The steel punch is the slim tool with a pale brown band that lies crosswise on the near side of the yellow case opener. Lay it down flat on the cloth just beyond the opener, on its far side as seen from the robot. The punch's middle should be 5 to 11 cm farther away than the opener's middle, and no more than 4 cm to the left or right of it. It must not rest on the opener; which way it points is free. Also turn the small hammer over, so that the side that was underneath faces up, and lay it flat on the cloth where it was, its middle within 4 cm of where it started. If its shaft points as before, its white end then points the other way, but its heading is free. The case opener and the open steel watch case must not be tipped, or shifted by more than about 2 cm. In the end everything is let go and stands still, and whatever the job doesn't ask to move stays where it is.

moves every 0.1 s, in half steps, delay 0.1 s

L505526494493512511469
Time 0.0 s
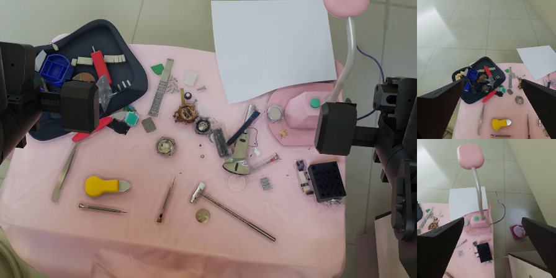C572 R559661315506569572599503490086 L443661327509566575599501487086

L511550491486524523469
L518578482477538534483
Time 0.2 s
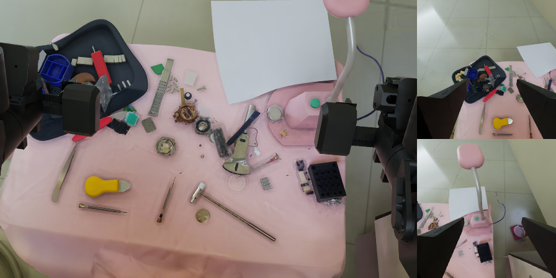C572 R559661315506569572599503490086 L444666326510570571597508479051

L518588476474546540505
L517594469472554542500
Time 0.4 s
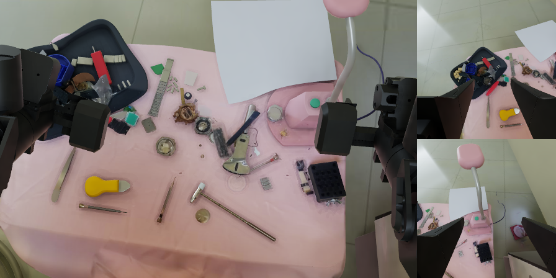C572 R559661315506569572599503490086 L446674324511578562591517463057

L515592465472556540500
L514586459473558536500
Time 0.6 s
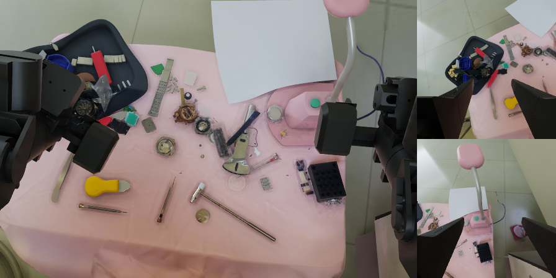C572 R559661315506569572599503490086 L448681322511583555582523448056

L512584453473558534500
L511580449471560529500
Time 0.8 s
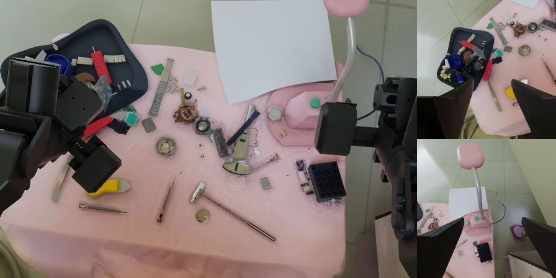C572 R559661315506569572599503490086 L450689318511589544567526431056

L509578447471562529500
L507570442471562525500
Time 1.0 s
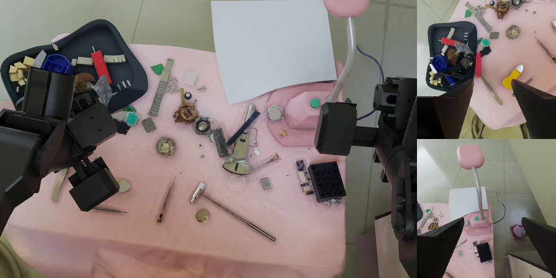C572 R559661315506569572599503490086 L452699312510595529543522413056

L504568440470564521500
L500560440470562517500
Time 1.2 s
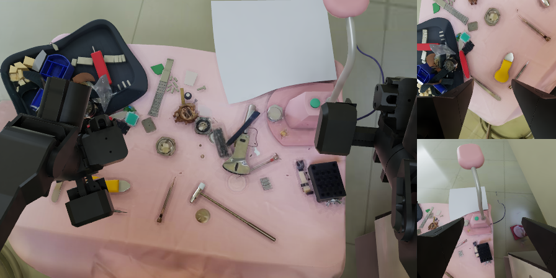C572 R559661315506569572599503490086 L453706307507598517521516403056

L499554442472558515500
L499540452479546510500
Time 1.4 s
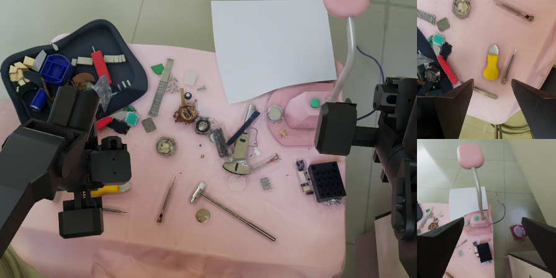C572 R559661315506569572599503490086 L453711302505599509505509400056

L497530464483536506500
L500514482492518503500
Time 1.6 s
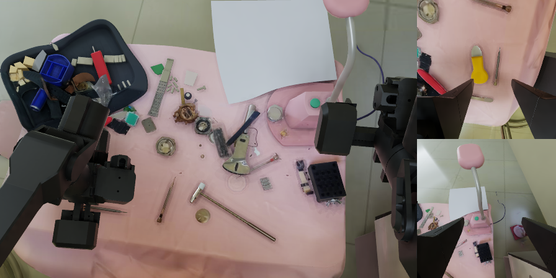C572 R559661315506569572599503490086 L454715297503600500487500401056

L501504494496506502500
hold
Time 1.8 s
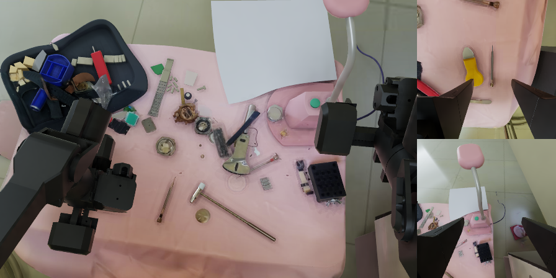C572 R559661315506569572599503490086 L454716296503600498483498401056

hold
hold
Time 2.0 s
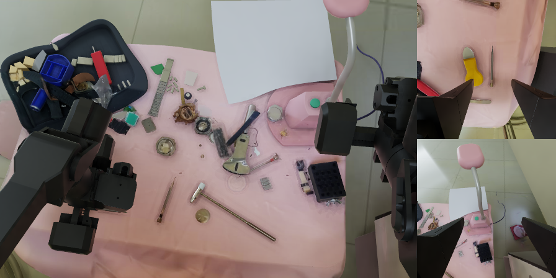C572 R559661315506569572599503490086 L454716296502600498484498401056

hold
L504508498502500500465
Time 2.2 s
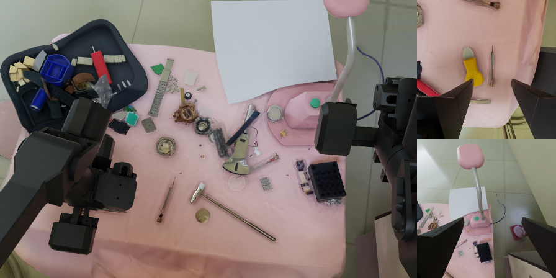C572 R559661315506569572599503490086 L454716296503600498484498401056

L510516497502500500465
L513528495502500500480
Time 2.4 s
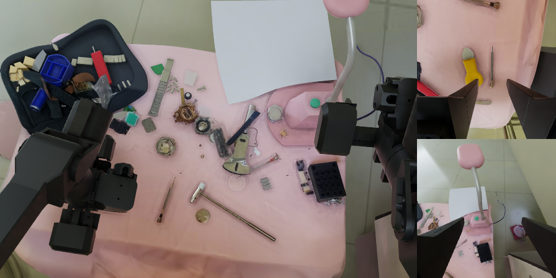C572 R559661315506569572599503490086 L455717295503600498483499401020

L510534497
L506534499500498500505
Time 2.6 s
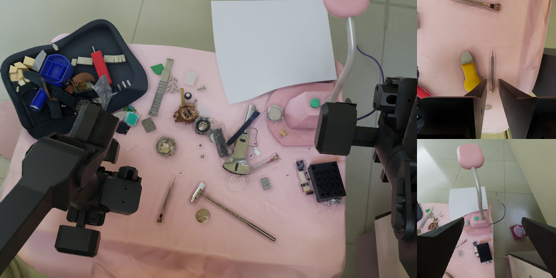C572 R559661315506569572599503490086 L456720295503600499484499401024

L502530498
L500524498
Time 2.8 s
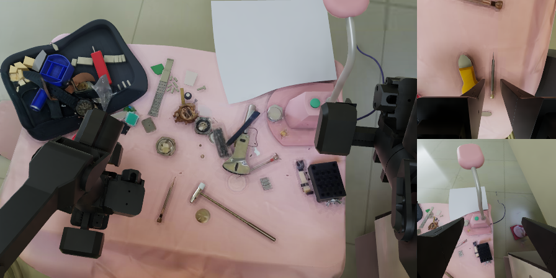C572 R559661315506569572599503490086 L456723295503600499484499401022

L500520498
L500510500
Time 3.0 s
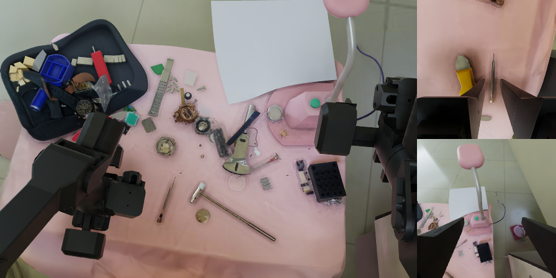C572 R559661315506569572599503490086 L456725295502600499485499401022

hold
hold
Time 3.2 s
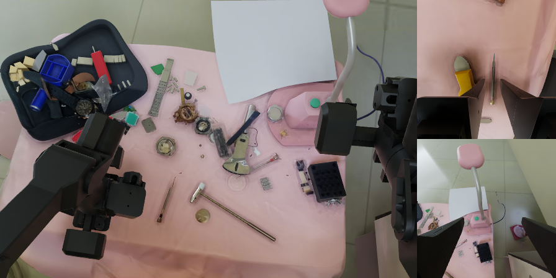C572 R559661315506569572599503490086 L456726295502600499485499401022

hold
R500500500500500500474 L502506500498500500491
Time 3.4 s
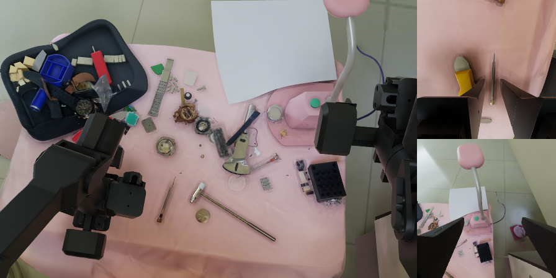C572 R559661315506569572599503490086 L456726295502600499485499401022

R500500500500500500475 L502512498498502500491
R500500500500500500487 L500508498498502500485
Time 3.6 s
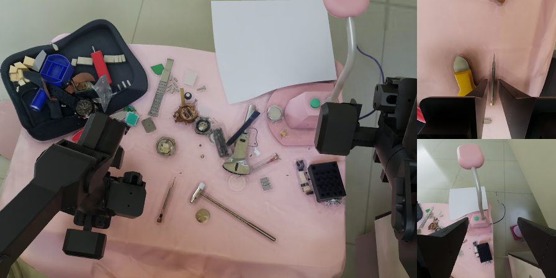C572 R559661315506569572599503490051 L456727295502600498484499401010

R500500500500500500509 L500502500500500500489
hold
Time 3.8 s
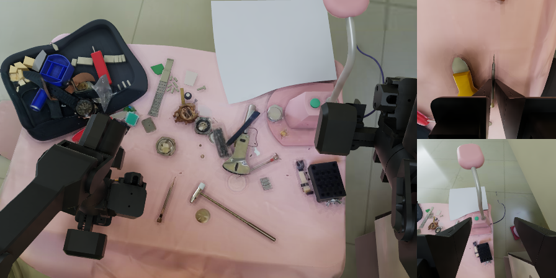C572 R559661315506569572599503490061 L456727295502600498484498401003

hold
hold
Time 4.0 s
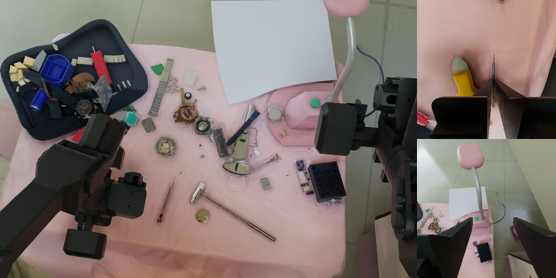C572 R559661315506569572599503490060 L456727295502600498484498401003

hold
R480524502496488498500 L500488500
R459550504490474495500 L500474500
R436578500486460495500 L502458502
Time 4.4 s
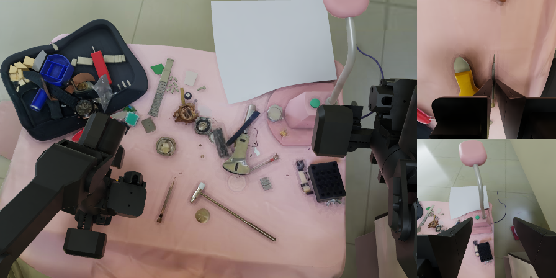C572 R556666315501571570600501498060 L457725295502600498484499401003

R424590495487454493500 L500448500
R417600486487450493500 L504446526
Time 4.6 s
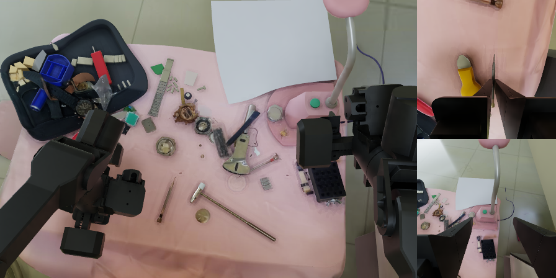C572 R548674314491575566599500514060 L457720295502600498484498401003

R416598478487448493500 L507450551
R419598466486448495500 L510464581
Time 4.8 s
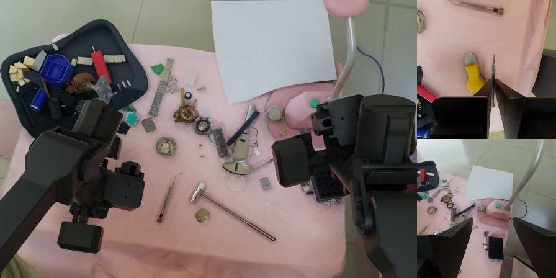C572 R540684312482578560595498531060 L457715300502600498485499401003

R420596458488448495500 L511478597
R425594447490448497500 L511506597
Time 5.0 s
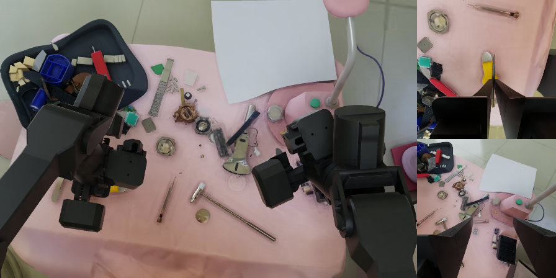C572 R532694308472581552588499548060 L458713310502600498485498401003

R427590439490448497500 L512526589
R436584434492450497500 L509542557
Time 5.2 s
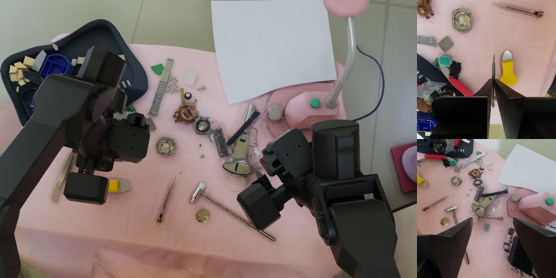C572 R524703302464583544578501563060 L459715318502600498485498401003

R442576432492452499500 L505546533
R459558444494462499500 L501530510
